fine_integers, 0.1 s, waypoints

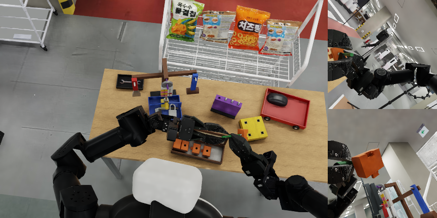R 340 -220 313, 60 69 40, -11 57 -81, 7. L 333 -189 332, -12 -99 -5, -79 12 -60, 20. Camera -8 16 1328, 39 2 -92, 9 -100 2
33962,-22012,31253,-9573,6514,-2096,672,33336,-18909,33245,7371,-17298,15586,2046

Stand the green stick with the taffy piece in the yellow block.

33975,-22023,31240,-9527,6440,-2102,0,34068,-15851,33311,7346,-17300,15553,2196
